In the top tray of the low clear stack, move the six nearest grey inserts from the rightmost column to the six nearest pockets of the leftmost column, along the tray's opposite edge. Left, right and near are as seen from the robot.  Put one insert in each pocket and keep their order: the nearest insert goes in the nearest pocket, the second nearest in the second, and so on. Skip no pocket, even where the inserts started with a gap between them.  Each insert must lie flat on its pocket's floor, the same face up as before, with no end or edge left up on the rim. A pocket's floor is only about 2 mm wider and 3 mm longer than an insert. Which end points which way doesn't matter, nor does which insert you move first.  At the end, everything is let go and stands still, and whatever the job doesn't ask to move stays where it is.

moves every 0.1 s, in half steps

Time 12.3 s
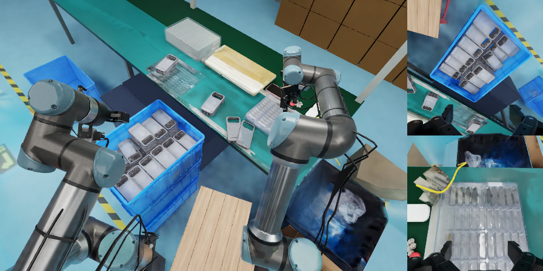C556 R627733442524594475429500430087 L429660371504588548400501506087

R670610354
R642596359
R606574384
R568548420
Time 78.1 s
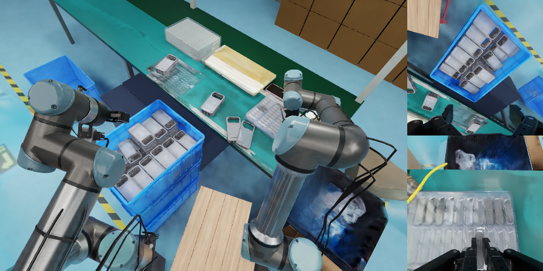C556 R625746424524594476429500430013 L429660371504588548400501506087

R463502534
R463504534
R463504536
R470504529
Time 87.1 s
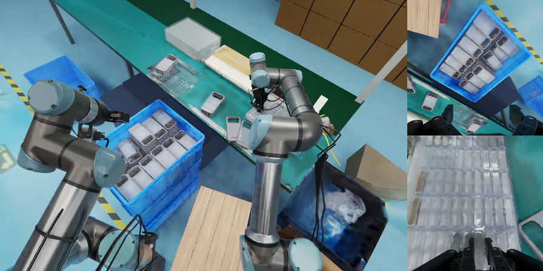C556 R591750458524594475429500430020 L429660371504588548400501506087

R501478502
R501486502
R501490502
R501492502
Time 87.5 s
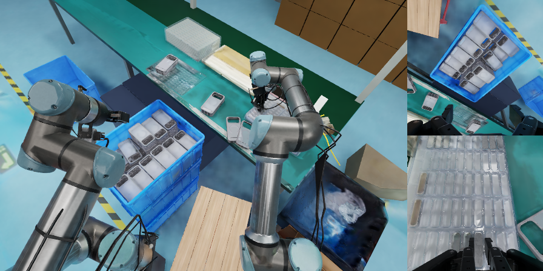C556 R591748458524594475429500430020 L429660371504588548400501506087

R501494502
R500496500
hold
hold
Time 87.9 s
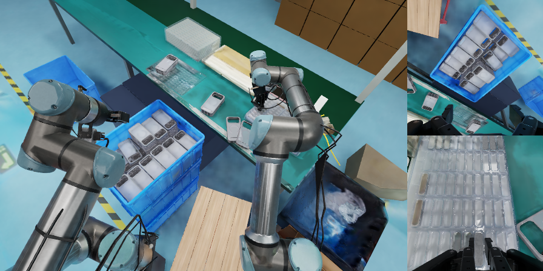C556 R591747458524594476429500430020 L429660371504588548400501506087

hold
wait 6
R508500497
R528498484
R562496464
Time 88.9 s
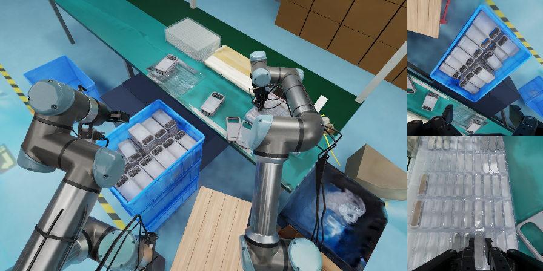C556 R592748457524594476429500430020 L429660371504588548400501506087

R597492438
R629492408
R651494377
R662498348
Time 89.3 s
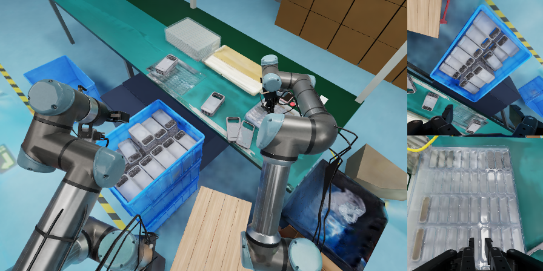C556 R606747447524594476429500430020 L429660371504588548400501506087

R660502325
R651504310
R634508305
R612510312
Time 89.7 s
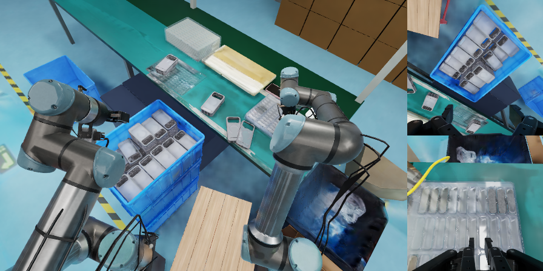C556 R623747429524594476429500430020 L429660371504588548400501506087

R586510336
R561510374
R537506416
R521504451
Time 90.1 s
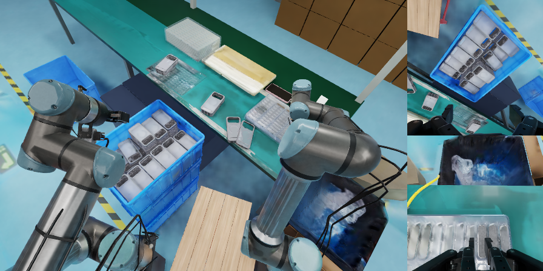C556 R633749409524594476429500430020 L429660371504588548400501506087

R511502475
R504500488
R503500495
hold
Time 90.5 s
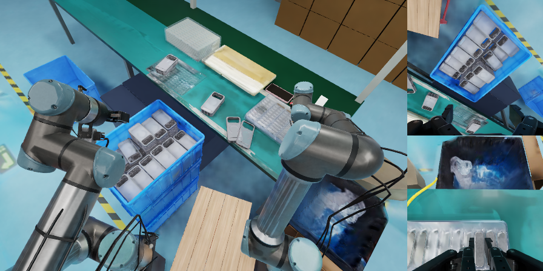C556 R634749407524594476429500430020 L429660371504588548400501506087

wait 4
R499502503
R499504503
R498508501
R498510501
R500510500
R500512500
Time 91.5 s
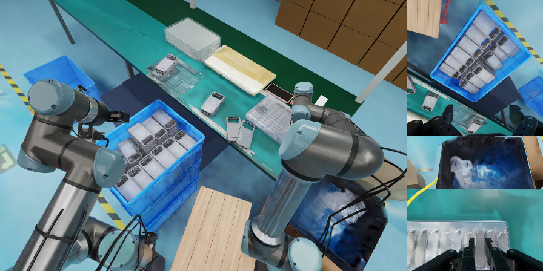C556 R634749407524594476429500430020 L429660371504588548400501506087

R499512498
R499512498
R499512498
R499512498
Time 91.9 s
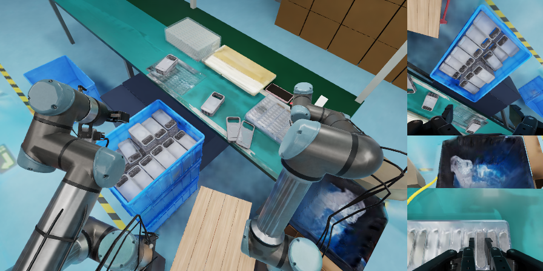C556 R635750407524594476429500430020 L429660371504588548400501506087

R499512498
R499512498
R499510498
R499508498
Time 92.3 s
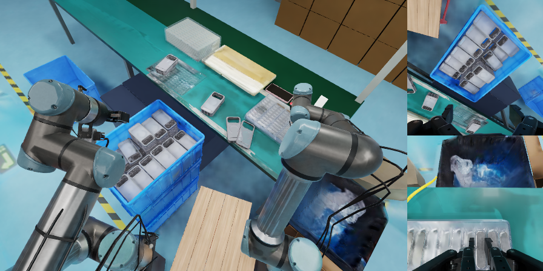C556 R635751407524594476429500430020 L429660371504588548400501506087

R499506498
R499506498
R499504498
R499504498
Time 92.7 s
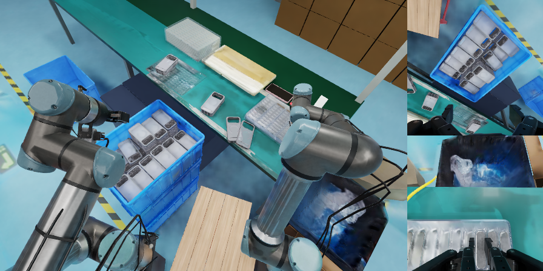C556 R635752407524594476429500430020 L429660371504588548400501506087

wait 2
R499502498498500501492
R499500498498500501492
R499500498498500501492
hold
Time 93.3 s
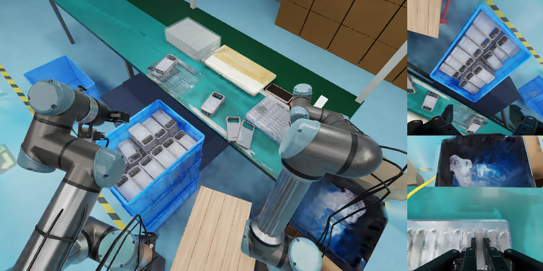C556 R634752407524594476429500430013 L429660371504588548400501506087

R500486500
R500474500
R500466500
R501468502
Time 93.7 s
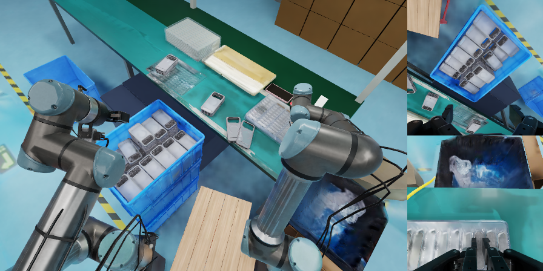C556 R634751407524594475429499430013 L429660371504588548400501506087

R501474504
R501482504
R501488504
R501490502
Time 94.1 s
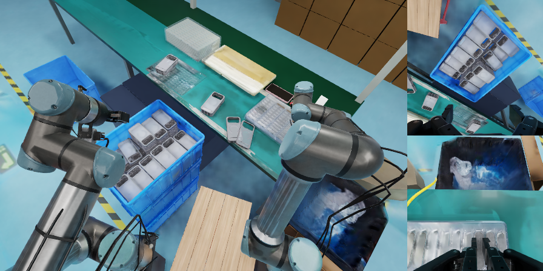C556 R634748407524594475429499430013 L429660371504588548400501506087

R501494502
hold
hold
hold
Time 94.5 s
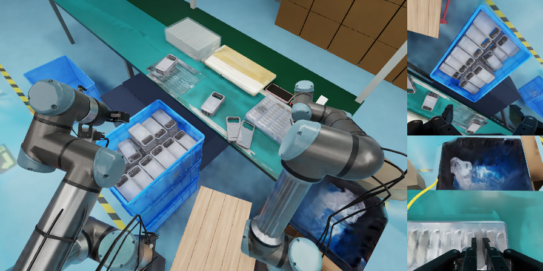C556 R634747407524594475429500430013 L429660371504588548400501506087

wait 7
R492502507
R482500517
R475498525
R474496528
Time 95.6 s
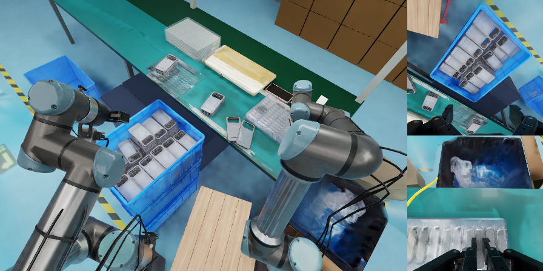C556 R633748409524594475429499430013 L429660371504588548400501506087

R470496531
R469496532
R467496534
R465496535
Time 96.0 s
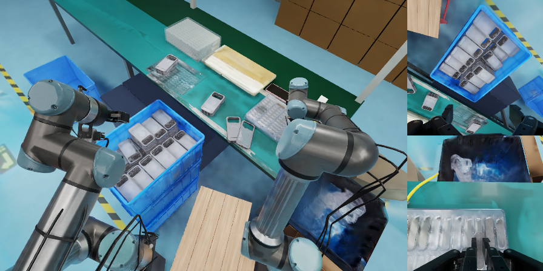C556 R629748412524594475429499430013 L429660371504588548400501506087

R466496537
R464496537
R464494537
R470496531
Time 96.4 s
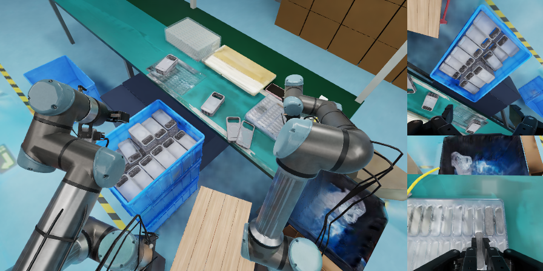C556 R625747416524594475429499430013 L429660371504588548400501506087

R470496529
R470496529
R469496532
R467496534
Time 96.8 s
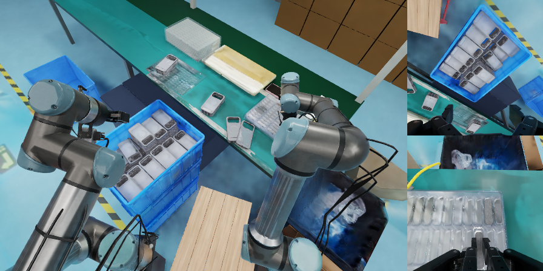C556 R622747419524594475429499430013 L429660371504588548400501506087

R466496537
R466498537
R464498537
R470498529
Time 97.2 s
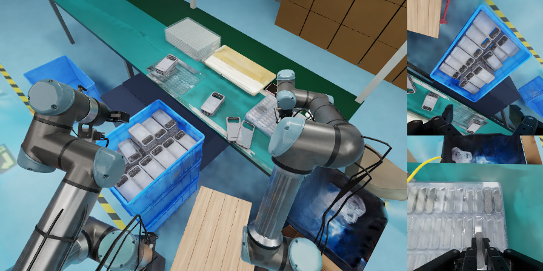C556 R618747424524594475429500430013 L429660371504588548400501506087

R470498529
R470498529
R469498532
R467498534
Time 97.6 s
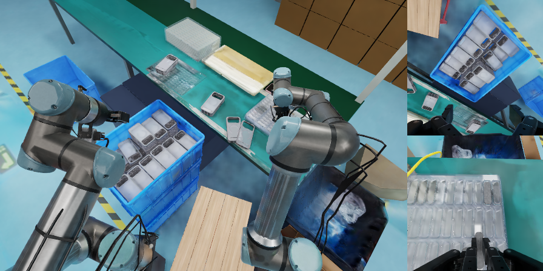C556 R614747428524594475429500430013 L429660371504588548400501506087

R466498537
R464498537
R464498537
R470498529
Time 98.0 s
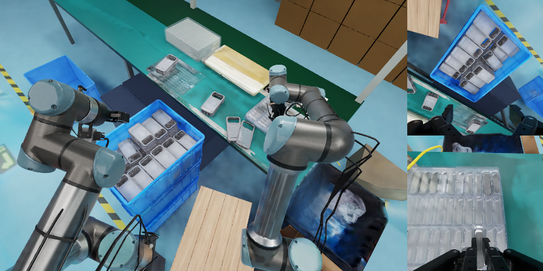C556 R610747432524594475429500430013 L429660371504588548400501506087

R470500529
R470500529
R469500532
R467500534
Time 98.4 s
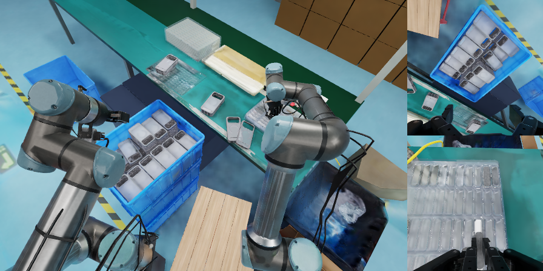C556 R606747435524594475429500430013 L429660371504588548400501506087

R465500535
R464500537
R464500537
R470500531
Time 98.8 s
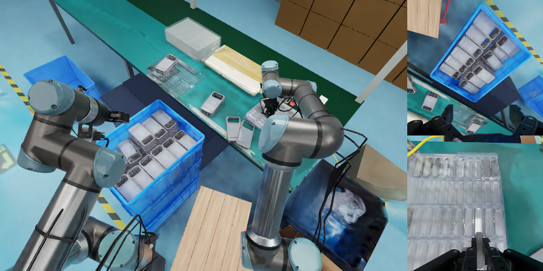C556 R603747439524594475429500430013 L429660371504588548400501506087

R470500529
R470500529
R469500532
R469502532
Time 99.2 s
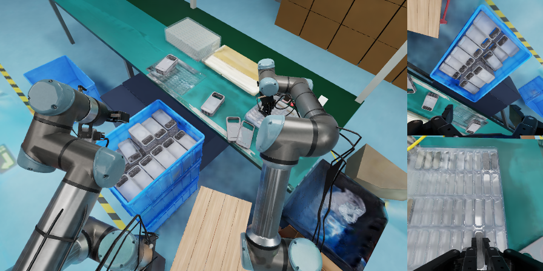C556 R599748443524594475429500430013 L429660371504588548400501506087

R469502532
R470502531
R474500528
R475500525
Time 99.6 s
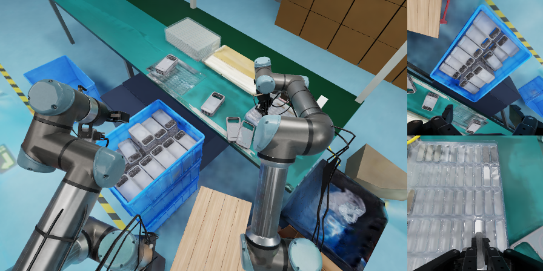C556 R595748447524594475429500430013 L429660371504588548400501506087

R478500522
R481500519
R482500517
R484500516
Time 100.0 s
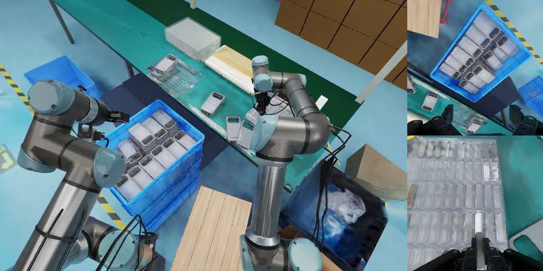C556 R593748449524594475429500430013 L429660371504588548400501506087

R486500515
R486500513
R487500513
R487500513
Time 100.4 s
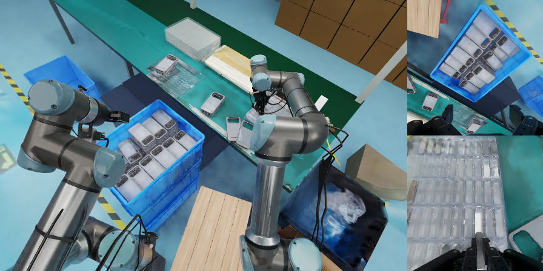C556 R591749451524594475429500430013 L429660371504588548400501506087

R489500510
R491498510
R491498510
R492498509
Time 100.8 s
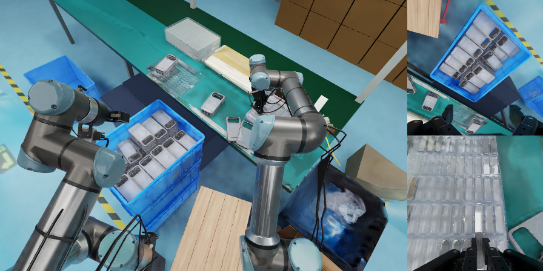C556 R590749452524594475429500430013 L429660371504588548400501506087

R492498509
R494500506
R494500506
R494500506
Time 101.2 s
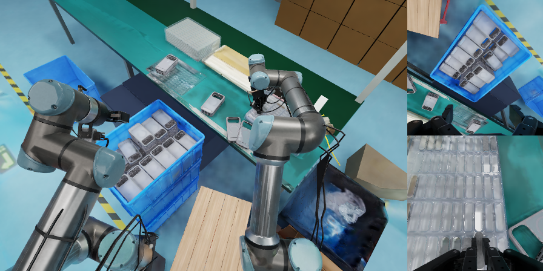C556 R589749453524594475429500430013 L429660371504588548400501506087

R494498506
R494498506
R494498506
R494498506
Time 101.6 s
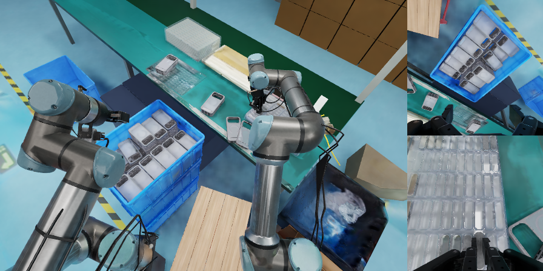C556 R589749453524594475429500430013 L429660371504588548400501506087

R494500506
R494500506
R495498504
R497498503
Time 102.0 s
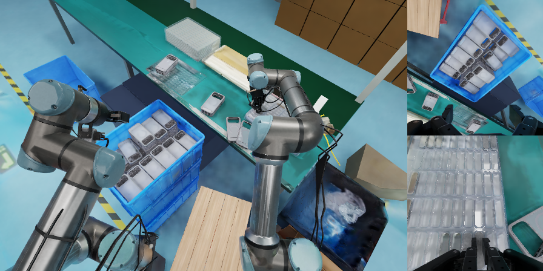C556 R588749454524594475429500430013 L429660371504588548400501506087

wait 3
R500500500
R500504500
R500506500
R499508498
R499508498
R499510498
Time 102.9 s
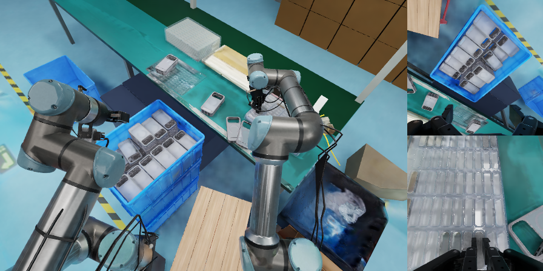C556 R588749454524594475429499430013 L429660371504588548400501506087

R499510498
R499510498
R499510498
R502508499
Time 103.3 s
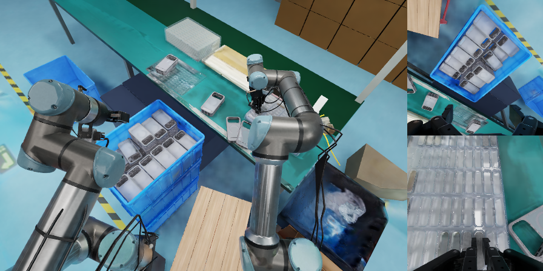C556 R588750454524594475429499430013 L429660371504588548400501506087

R502508499
R502506499
R502504499
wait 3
R500502500500500500507
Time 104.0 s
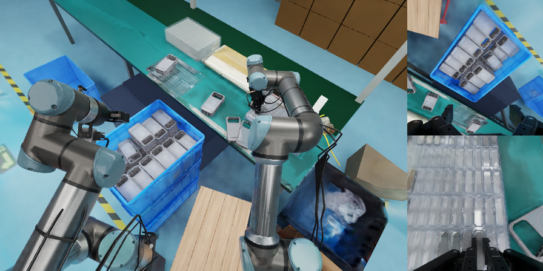C556 R588751454524594475429499430013 L429660371504588548400501506087

R500500500502502499507
R500500500500500500507
R500500500500500500507
R500486500
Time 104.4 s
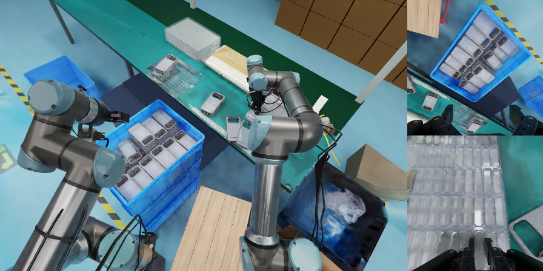C556 R588751454524594475429500430020 L429660371504588548400501506087

R500474500
R500470500
R500472500
R501478502
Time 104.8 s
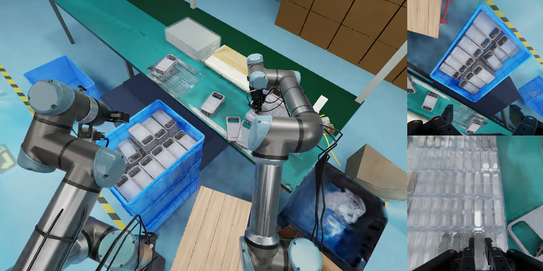C556 R588749454524594475429499430020 L429660371504588548400501506087

R501484502
R501488502
R501492502
R500492500
